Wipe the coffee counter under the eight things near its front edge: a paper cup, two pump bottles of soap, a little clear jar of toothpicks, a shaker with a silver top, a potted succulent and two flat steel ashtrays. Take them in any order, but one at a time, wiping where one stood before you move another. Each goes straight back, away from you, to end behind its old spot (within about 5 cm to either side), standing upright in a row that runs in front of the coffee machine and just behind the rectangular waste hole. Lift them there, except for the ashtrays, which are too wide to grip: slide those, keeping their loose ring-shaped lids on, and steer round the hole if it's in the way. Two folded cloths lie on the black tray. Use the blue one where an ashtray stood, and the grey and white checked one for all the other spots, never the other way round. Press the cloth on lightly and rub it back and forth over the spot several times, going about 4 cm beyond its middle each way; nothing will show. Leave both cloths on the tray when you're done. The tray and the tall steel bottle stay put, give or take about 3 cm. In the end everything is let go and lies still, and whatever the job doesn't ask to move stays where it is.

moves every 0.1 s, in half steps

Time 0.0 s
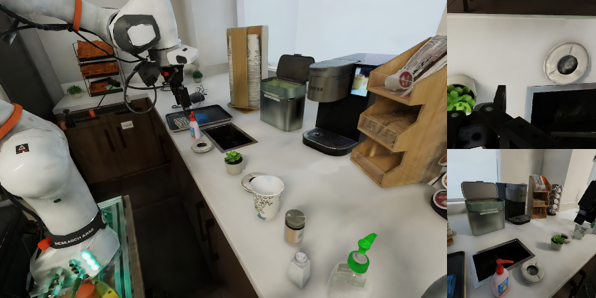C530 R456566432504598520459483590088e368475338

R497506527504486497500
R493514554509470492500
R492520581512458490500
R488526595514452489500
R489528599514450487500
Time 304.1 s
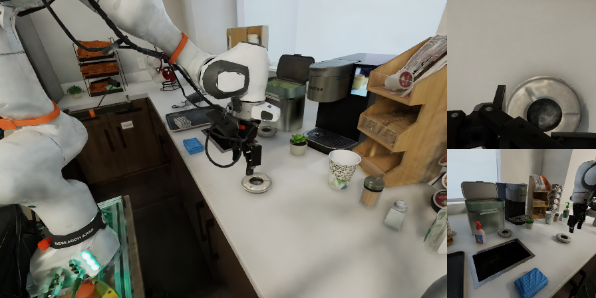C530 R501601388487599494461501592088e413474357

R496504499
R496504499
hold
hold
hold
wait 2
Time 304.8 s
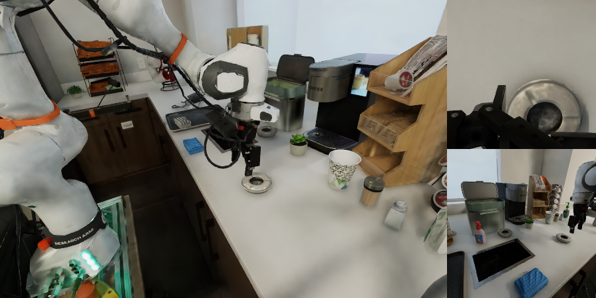C530 R500602387487599494461501592088e413474357

R502506502502500498472
R500512502502500498472
R500518502502500498474
R500522502502500500484
R502524502502500500493
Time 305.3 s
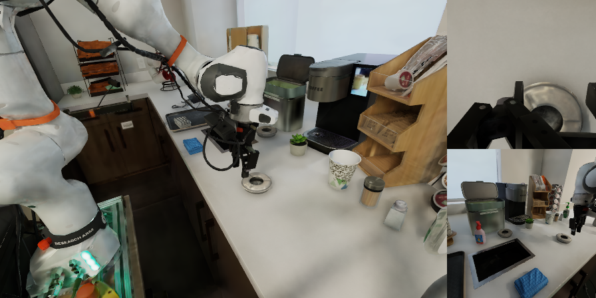C530 R500603387487599494461501592060e413474357

R504522501
R505526503
R507528505
R507532505
R507534505
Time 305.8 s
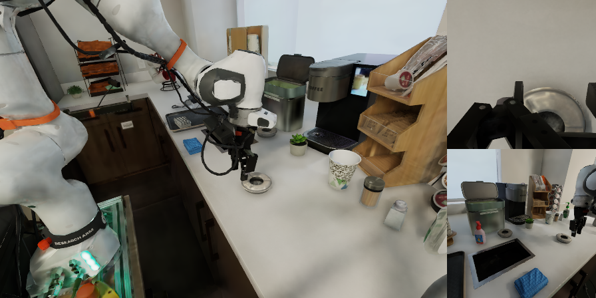C530 R499605387487599494461500592060e413474357

R507534505
R509532505
R509530505
R509532503
R509532503
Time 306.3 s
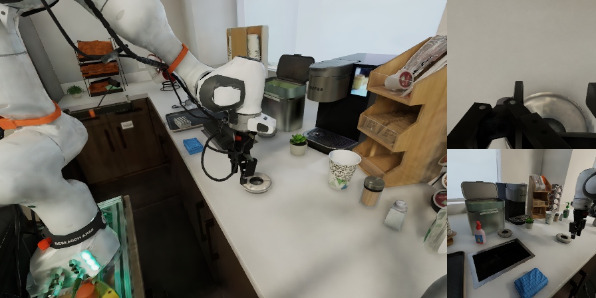C530 R498609387487599495461500592060e415475357

R509534503
R509534503
R509532503
R508532501
R510532500
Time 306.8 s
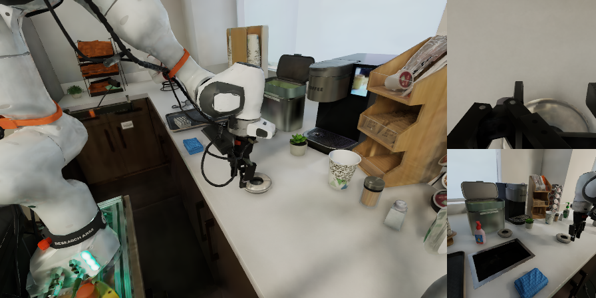C530 R497612387487599496461499592060e417475357

R510534498
R508534499
R508536501
R508532501
R508532501
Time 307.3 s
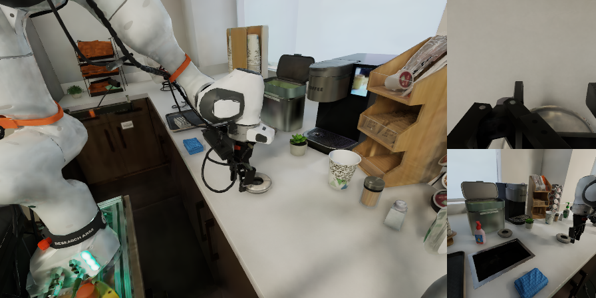C530 R497616386487599496461499592060e419476357

R508532501
R508534501
R509530503
R509528503
R511526502
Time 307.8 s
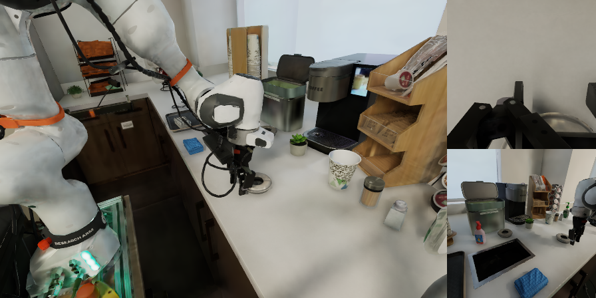C530 R497619386486599496461499592060e421477357

R511526502
R511526502
R511528502
R511528502
R511528504
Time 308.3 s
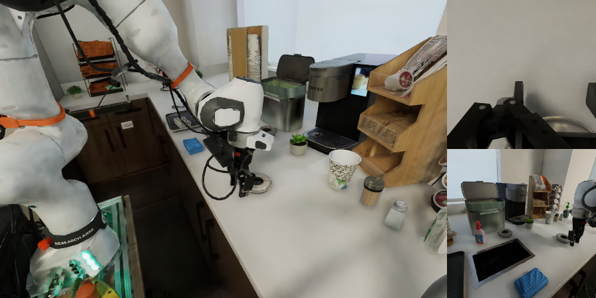C530 R497621386487599496461499592060e422477356

R511528504
R511528504
R511528502
R511528502
R511528502
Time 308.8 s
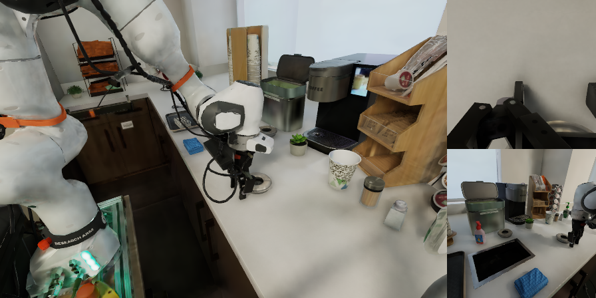C530 R497623386487599496461499592060e424478356

R511524504
R500500500500500500500
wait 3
R507500503
R514502508
R522502510
R529502513
R533504516498500498500
R536508518
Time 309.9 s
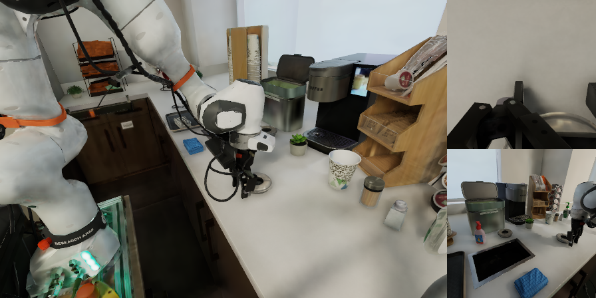C530 R499622387488599496461499592060e424478357

R538512520
R540514519
R542516517
R539516515
R539514513498500500500
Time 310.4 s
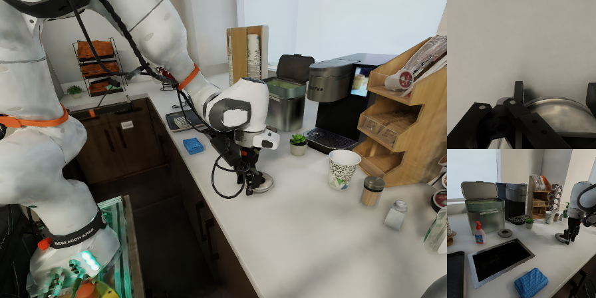C530 R503622389489599496460499592060e427480357

R541514513
R541514513
R541514515
R541514515
R541514515
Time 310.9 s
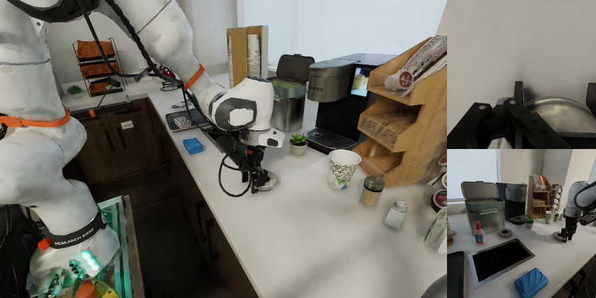C530 R507622391490599497460499592060e429481357

R541514513496502501500
R541514513
R541514513
R541514513
R541516513
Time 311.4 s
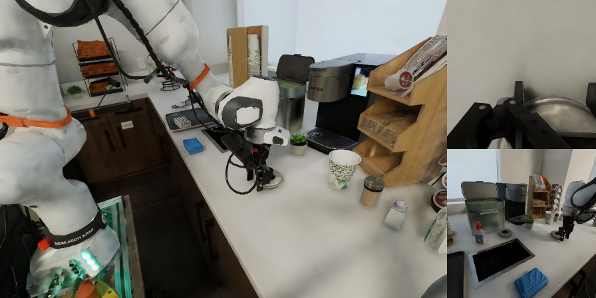C530 R512622393491600497460499592060e432483357

R541516513496502501500
R541516513
R541516513
R541516513
R541514513496502501500
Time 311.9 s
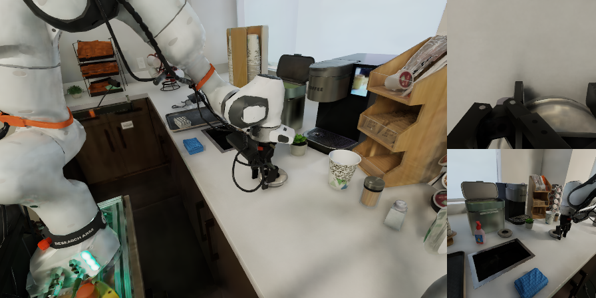C530 R516622395492600498460499592060e435484358

R541516513
R541516513
R541516511496500501500
R541516511
R541516511
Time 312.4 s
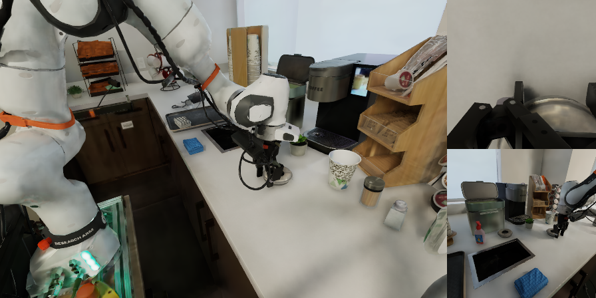C530 R520622397493600498460499592060e438486358

R541516511496502501500
R543516513
R543516513
R541516511
R541518511496502501500
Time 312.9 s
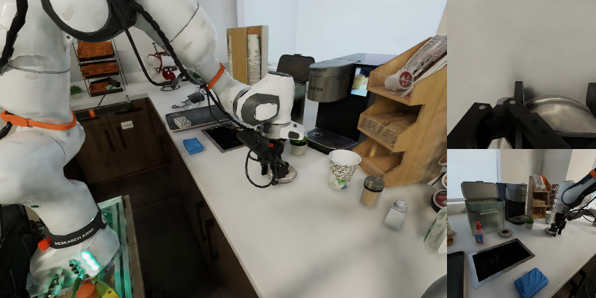C530 R525622399494600499460498592060e441488359

R541518511
R543518511
R543518511496502499500
R543518511
R541518511
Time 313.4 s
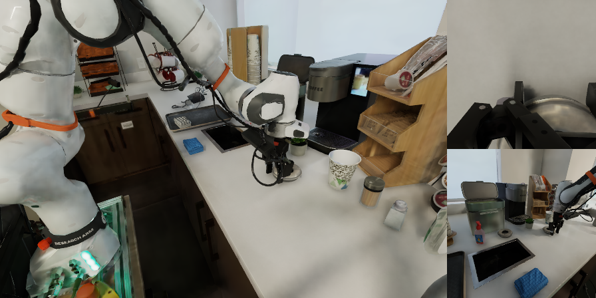C530 R530622401495600500460498592060e443490360

R541518511
R543518511
R543518511
R543518511496502501500
R543518511
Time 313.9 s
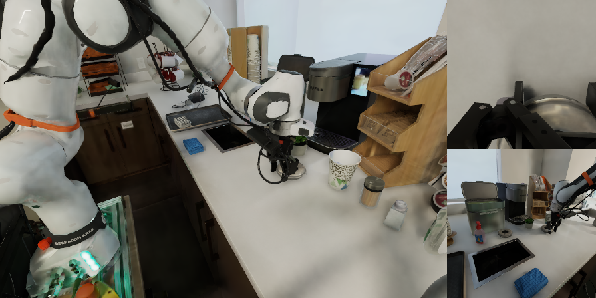C530 R534622403496600500460498592060e446493360

R543520511
R542520509496502499500
R543520511
R540520509
R540518509
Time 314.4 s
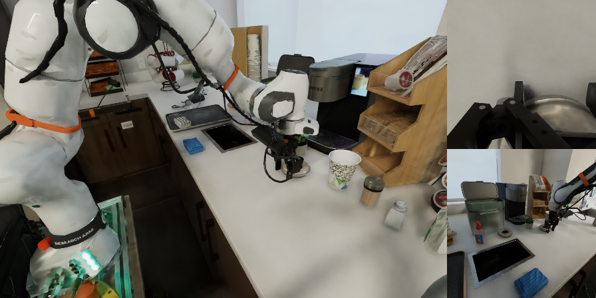C530 R539622405497600501460498592060e448495361

R540518509
R542518509496502499500
R543520511
R542520509
R542520509
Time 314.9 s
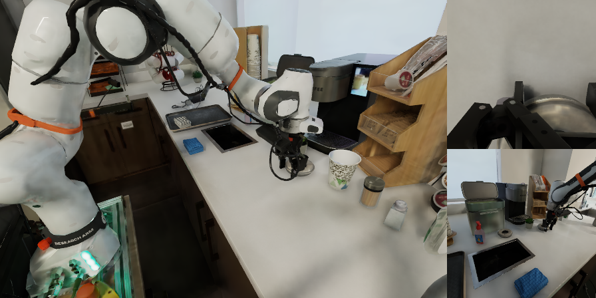C530 R543622407498600501460498592060e450498362

R542520509
R542520509
R544520508496502499500
R542520509
R542522507
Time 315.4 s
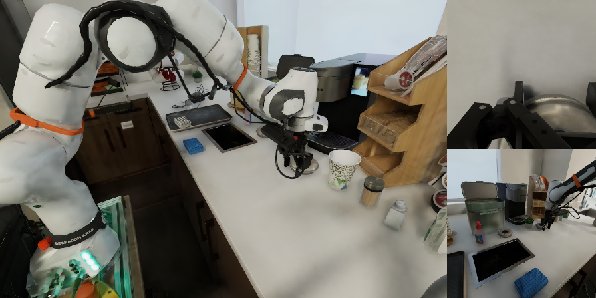C530 R548622409499600502460498592060e452500363

R542522507
R542522507
R540522507
R538522506
R535520504494502499500
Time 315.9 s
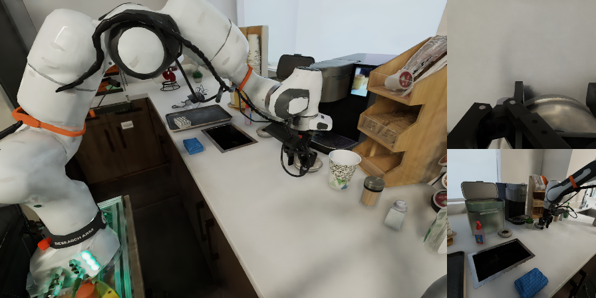C530 R552622411499600502460498592060e455504364

R535520504
R533520502
R529520501
R522520498
R520522497
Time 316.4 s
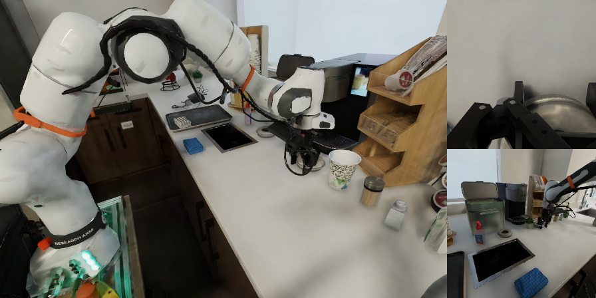C530 R555622412500600502460498591060e456506365

R515520495
R515520495
R515520493
R513518496
R512514498
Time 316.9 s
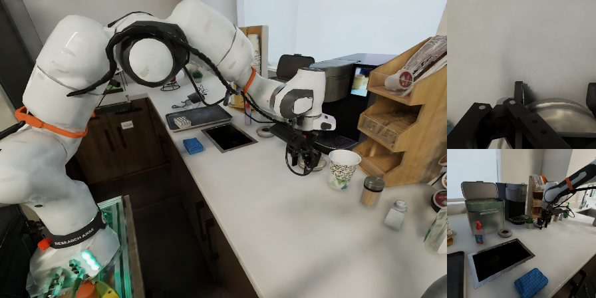C530 R556623412500600500460500592060e457508366

R508510499
R504510499
R500510498
R498510498
R498510498
R498510498
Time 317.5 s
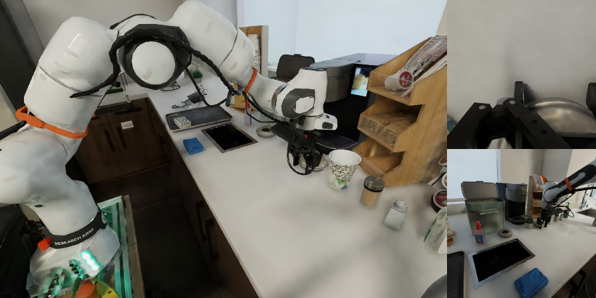C530 R557623412500600499461500592060e458509366

R487496494502500500528
R476484488502500500528
R474454490502500500526
R476422492502500500517
R460402501504508499508
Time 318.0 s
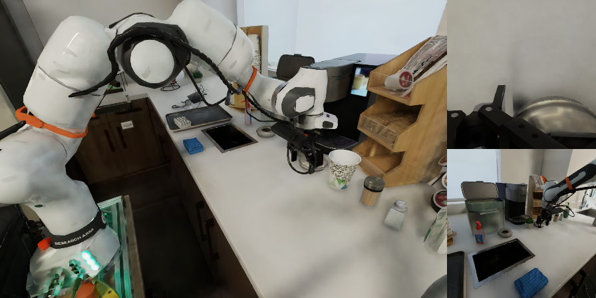C530 R557621411500600499461501592088e457507366

R441394510507516503500
R413416525511524506500
R391440536514532508500
R377464540516536509500
R373476541516538509500
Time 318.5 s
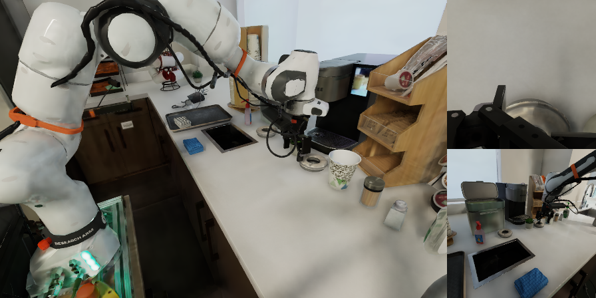C530 R547611417497600504477496597088e450499366

R377480540516538507500
R379478538516540507500
R381476537516540507500
R382476535516540507500
R382476535514540508500
